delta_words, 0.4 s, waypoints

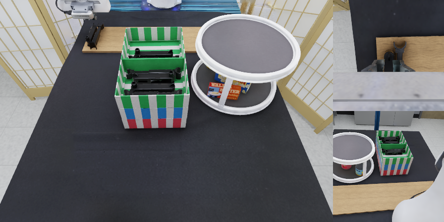R -337 480 864, 0 98 17, 100 0 -3, 18. Camera 566, 0 81 59, 100 0 0

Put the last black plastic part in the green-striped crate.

R left 1 down 18 away 6 tipaway 0 close 1
